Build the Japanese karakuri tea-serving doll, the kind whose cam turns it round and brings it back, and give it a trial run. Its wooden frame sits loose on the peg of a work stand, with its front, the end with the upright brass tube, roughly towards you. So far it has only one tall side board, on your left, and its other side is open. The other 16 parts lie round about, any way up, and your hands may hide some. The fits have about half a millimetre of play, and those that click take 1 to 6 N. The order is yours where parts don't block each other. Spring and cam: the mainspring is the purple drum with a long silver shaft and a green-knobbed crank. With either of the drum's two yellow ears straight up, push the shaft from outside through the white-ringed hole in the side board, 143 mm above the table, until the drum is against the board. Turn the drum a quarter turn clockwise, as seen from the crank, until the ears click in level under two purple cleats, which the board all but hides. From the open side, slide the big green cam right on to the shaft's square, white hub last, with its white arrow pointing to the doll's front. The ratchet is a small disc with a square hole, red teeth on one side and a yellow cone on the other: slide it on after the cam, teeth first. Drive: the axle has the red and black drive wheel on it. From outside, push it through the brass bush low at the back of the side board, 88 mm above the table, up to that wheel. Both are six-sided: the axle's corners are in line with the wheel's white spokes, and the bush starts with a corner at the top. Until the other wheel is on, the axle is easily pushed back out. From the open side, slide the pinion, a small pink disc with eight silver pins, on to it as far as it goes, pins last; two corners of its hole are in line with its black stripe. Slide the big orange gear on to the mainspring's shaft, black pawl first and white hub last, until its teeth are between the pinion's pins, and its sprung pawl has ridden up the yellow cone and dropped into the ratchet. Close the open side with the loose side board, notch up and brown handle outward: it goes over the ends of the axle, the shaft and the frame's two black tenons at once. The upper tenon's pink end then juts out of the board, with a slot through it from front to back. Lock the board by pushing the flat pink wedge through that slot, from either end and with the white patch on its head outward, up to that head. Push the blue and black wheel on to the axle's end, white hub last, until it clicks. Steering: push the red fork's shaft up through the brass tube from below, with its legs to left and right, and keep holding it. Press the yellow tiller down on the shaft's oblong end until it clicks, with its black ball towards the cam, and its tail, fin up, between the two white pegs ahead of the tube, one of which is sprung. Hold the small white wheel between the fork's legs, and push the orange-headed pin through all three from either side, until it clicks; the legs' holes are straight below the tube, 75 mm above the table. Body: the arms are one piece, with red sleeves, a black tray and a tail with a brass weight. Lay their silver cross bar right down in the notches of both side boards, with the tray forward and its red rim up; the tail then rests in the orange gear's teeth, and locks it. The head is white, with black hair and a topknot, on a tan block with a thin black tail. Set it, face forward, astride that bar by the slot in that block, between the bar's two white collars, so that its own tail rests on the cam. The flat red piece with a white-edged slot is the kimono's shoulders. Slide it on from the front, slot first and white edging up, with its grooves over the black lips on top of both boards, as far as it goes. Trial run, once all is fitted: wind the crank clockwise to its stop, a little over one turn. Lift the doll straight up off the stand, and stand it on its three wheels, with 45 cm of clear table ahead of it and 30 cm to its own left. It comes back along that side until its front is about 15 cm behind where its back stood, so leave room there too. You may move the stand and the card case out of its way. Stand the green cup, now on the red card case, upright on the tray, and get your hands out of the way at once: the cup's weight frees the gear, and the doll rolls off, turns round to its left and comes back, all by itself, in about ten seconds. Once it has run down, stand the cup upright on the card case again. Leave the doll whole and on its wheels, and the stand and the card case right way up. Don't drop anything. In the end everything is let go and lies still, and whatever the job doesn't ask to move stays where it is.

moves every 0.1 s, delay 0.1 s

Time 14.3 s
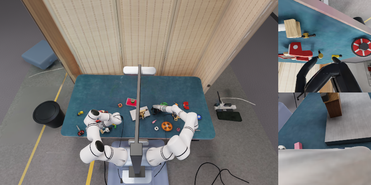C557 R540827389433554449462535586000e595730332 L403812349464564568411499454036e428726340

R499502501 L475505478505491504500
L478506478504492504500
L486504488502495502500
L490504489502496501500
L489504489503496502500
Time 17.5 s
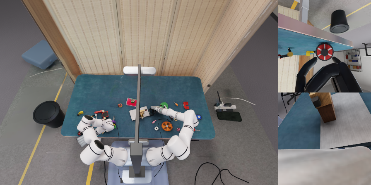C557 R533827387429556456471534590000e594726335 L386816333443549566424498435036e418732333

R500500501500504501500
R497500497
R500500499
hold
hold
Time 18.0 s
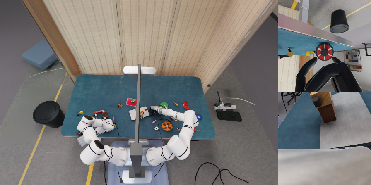C557 R533827388427555459474533591000e594727334 L386816333443549566424498435036e418732333

R501501500499496500500
R502502500498492501500
R502502501498493502500
R501502500498496501500
R499500499
R497499499
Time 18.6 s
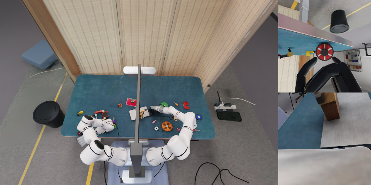C557 R534828387431553450465535587000e593731333 L386816333443549566424498435036e418732333

R496499499
R495499498
R494498496
R492498495500500501500
R489498494499502501500
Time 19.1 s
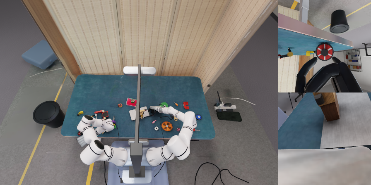C557 R533828388431554451466535587000e593729334 L386816333443549566424498435036e418732333

R487498492499503502500
R486499491499501502500
R484499489499502502500
R482499488499502502500
R481498486498501502500
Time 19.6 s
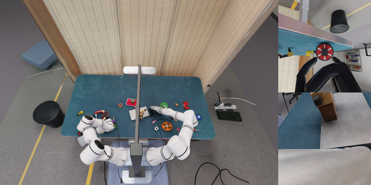C557 R532828387428555458473534590000e593726335 L386816333443549566424498435036e418732333

R482499486497501502500
R483499486498501502500
R483500486498501502500
R482500485498501502500
R483500485498501502500
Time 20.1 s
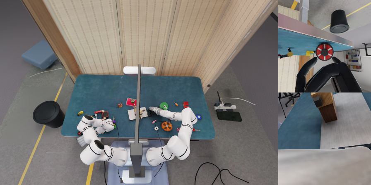C557 R528827385426555462478533592000e591723338 L386816333443549566424498435036e418732333

R483500485497502502500
R486500487497500502500
R485500486498499502500
R484500486498501502500
R485500486497500502500
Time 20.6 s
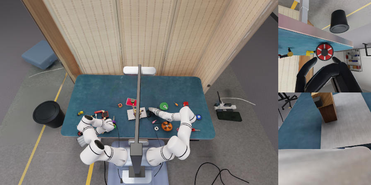C557 R526827384424555466483533593000e588721340 L386816333443549566424498435036e418732333

R500500500500500500500
R500500500
hold
hold
hold
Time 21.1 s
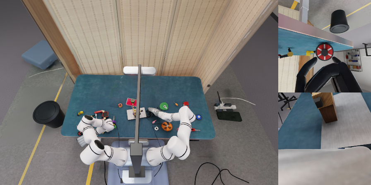C557 R526827384424555466483533593000e588721340 L386816333443549566424498435036e418732333

hold
R500502499499497501500
R501503499498495502500
R501503500497495501500
R501502502498496501500
R500501502
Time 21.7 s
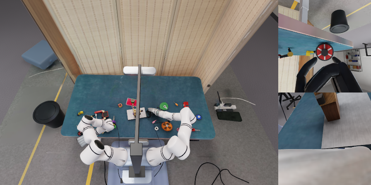C557 R526828383425553460476535590000e589723339 L386816333443549566424498435036e418732333

R499500500
R497499498
R495498497
R493498496
R491497495
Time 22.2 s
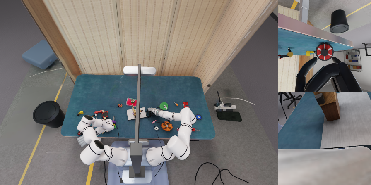C557 R526828383426553460476535591000e589723339 L386816333443549566424498435036e418732333

R489497494
R488497493
R487497492499501502500
R486498491
R486498491499501501500
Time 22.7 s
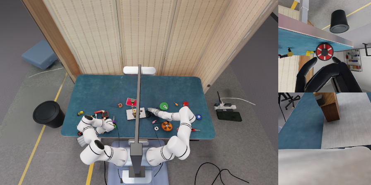C557 R524828383425554462479535591000e587721340 L386816333443549566424498435036e418732333

R485498490499502501500
R485499489499502502500
R485499488498501502500
R485500488498501501500
R484500487498501501500
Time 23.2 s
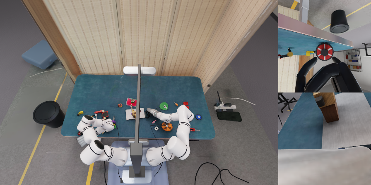C557 R522827382423554467485534593000e585720342 L386816333443549566424498435036e418732333

R484500487498501502500
R485500486498501502500
R484500485498501502500
R484500485498501502500
R484501486498501502500
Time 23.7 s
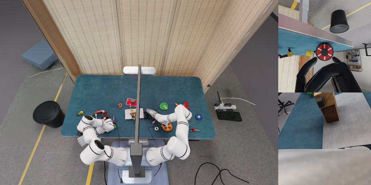C557 R519827380421554472490534594000e581720343 L386816333443549566424498435036e418732333

R484501486
R486500487
R500500500500500500500
R500500500
hold
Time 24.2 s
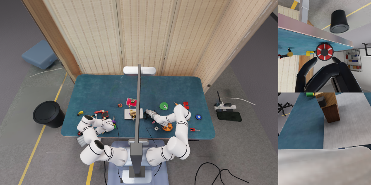C557 R518827379420554474492534594000e580720344 L386816333443549566424498435036e418732333

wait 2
R500501501499498501500
R500502503499496501500
R501503504499495501500
R501503505500496501500
R501501504
R500500503500499500500
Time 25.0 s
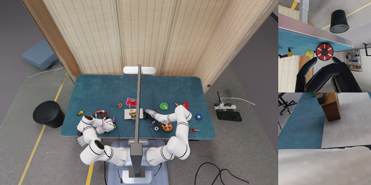C557 R518828380421553468486535593000e582721343 L386816333443549566424498435036e418732333

R498499501
R496498500
R494498499
R492497499
R490496498
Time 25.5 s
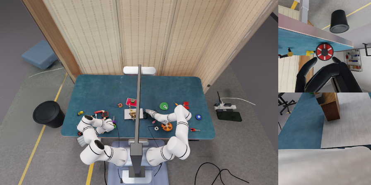C557 R518828380422553468486535593000e581721343 L386816333443549566424498435036e418732333

R488496497
R487496496
R487497495500500501500
R487498494499501501500
R486498493499501502500
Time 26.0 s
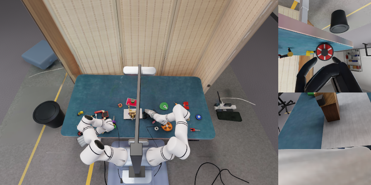C557 R516827380421554470489535593000e578720344 L386816333443549566424498435036e418732333

R485499492499501502500
R484499492
R484499491499500501500
R485499491499501501500
R485499490
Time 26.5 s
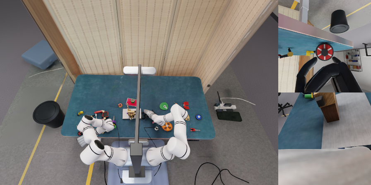C557 R513827379420554475493534594000e575720345 L386816333443549566424498435036e418732333

R485499490499500502500
R485499490499501502500
R484499490
R482499489498500502500
R482499489
